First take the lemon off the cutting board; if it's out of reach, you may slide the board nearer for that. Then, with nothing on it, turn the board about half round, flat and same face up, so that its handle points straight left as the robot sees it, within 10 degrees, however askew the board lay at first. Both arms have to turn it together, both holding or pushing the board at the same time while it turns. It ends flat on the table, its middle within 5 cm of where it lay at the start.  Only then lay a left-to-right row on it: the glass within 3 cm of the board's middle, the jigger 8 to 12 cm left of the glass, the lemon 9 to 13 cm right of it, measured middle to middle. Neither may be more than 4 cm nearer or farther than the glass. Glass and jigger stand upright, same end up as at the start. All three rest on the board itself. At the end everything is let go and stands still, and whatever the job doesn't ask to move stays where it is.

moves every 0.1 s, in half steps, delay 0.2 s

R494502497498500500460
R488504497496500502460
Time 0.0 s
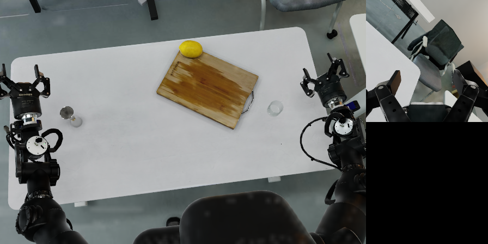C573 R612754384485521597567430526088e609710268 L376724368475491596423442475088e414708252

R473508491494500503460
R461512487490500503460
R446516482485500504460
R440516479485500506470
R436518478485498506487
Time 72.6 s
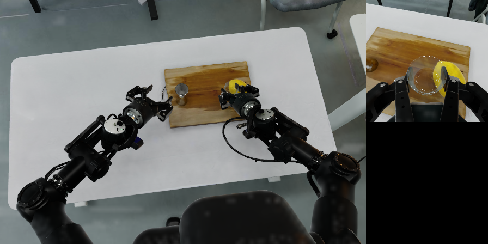C573 R537774366474567570593499536051e594710279 L483750353544558569416500554073e416699262

R436530513
R451548506
R461556506
R480558502
R488550499
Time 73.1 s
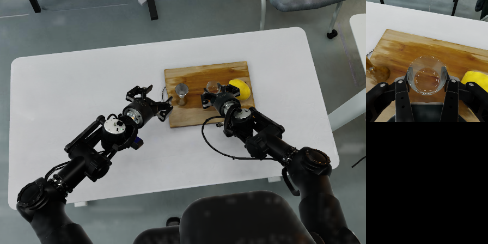C573 R524784369474567570593499536051e580713282 L483750353544558569416500554073e416699262

R496536500
R496524498
R496510500500500500518
R496502500500500500518
R496498500500500500513
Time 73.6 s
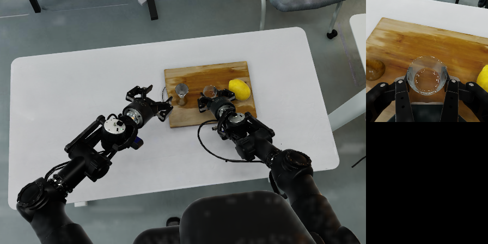C573 R523792369474567570593499536054e571715281 L483750353544558569416500554073e416699262

R498500500
hold
hold
hold
R503488492
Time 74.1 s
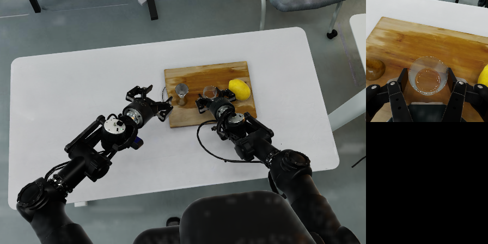C573 R522792369474567570593499536067e572715281 L483750353544558569416500554073e416699262

R506478485
R516466470
R521458460
R526456453
R528460449
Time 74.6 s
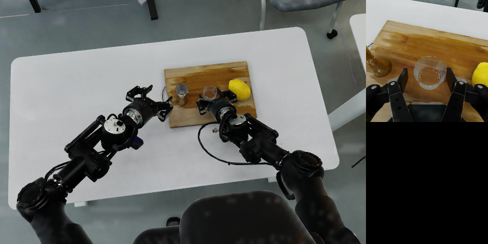C573 R523784364474567570593499536067e581715280 L483750353544558569416500554073e416699262

R529466445
R528472447
R520488464
R520494468
R520492466e524514469
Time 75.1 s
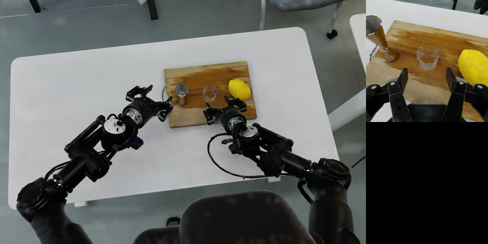C573 R529775353473566570593499536067e595715275 L483750353544558569416500554073e416699262

R520492468e522516466
R515498472
R513498477
R512498481
R510498483
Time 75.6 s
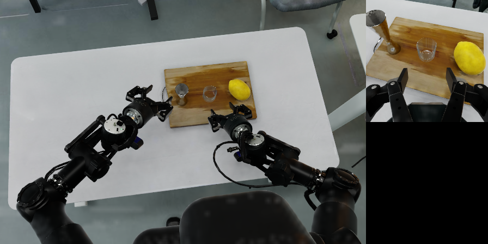C573 R532773347473567570593499536067e600717269 L483750353544558569416500554073e416699262

R510500485e505514476
R510498485e503518474
R506502481
R504502486
R505502495
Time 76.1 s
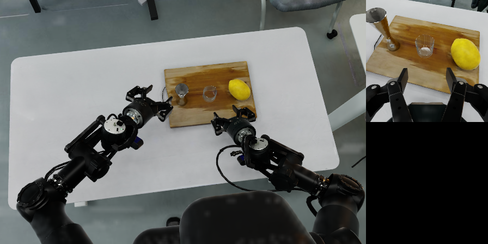C573 R534771343473567570593500536067e602718265 L483750353544558569416500554073e416699262

hold
hold
hold
hold
hold
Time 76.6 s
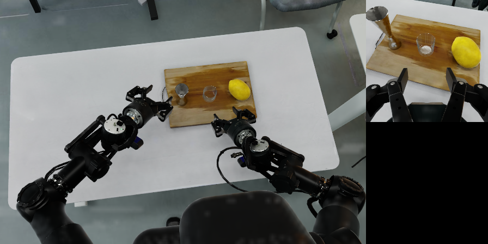C573 R534771342473567570593499536067e602718265 L483750353544558569416500554073e416699262

hold
hold
hold
hold
hold
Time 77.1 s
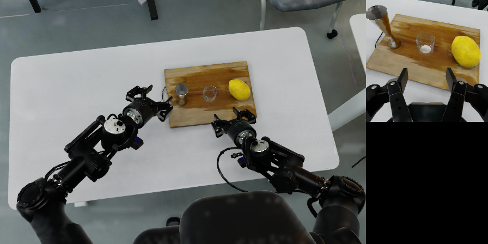C573 R534772342474567570593499536067e602719264 L483750353544558569416500554073e416699262

hold
hold
hold
hold
hold
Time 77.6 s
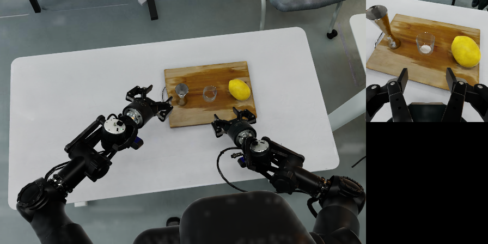C573 R534772342474567570593499536067e602719264 L483750353544558569416500554073e416699262

done
